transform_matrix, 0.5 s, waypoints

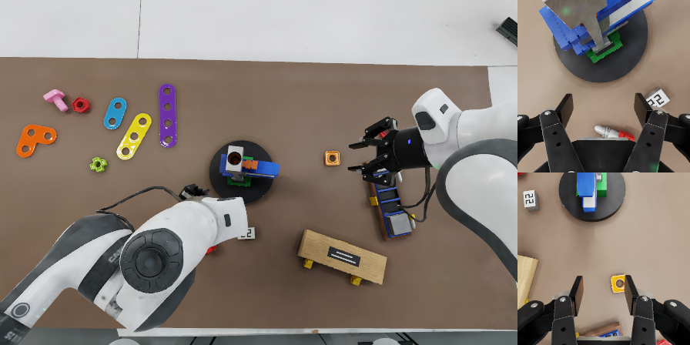R 583 -218 203, 5 48 -88, 99 -11 0, 49. L 485 92 135, 23 -8 -97, -59 -80 -7, 74. Camera 459 9 765, 16 -2 -99, 0 -100 2
right matrix: 0.100 0.994 0.053 0.583 0.871 -0.113 0.478 -0.218 0.481 -0.002 -0.877 0.203; gripper: 0.049
left matrix: 0.773 -0.592 0.228 0.485 -0.590 -0.803 -0.084 0.092 0.233 -0.069 -0.970 0.135; gripper: 0.074

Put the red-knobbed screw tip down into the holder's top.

right matrix: 0.103 0.995 0.011 0.562 0.894 -0.098 0.437 -0.240 0.436 -0.035 -0.899 0.202; gripper: 0.048
left matrix: 0.916 -0.115 0.384 0.423 -0.162 -0.982 0.092 0.112 0.366 -0.147 -0.919 0.116; gripper: 0.075
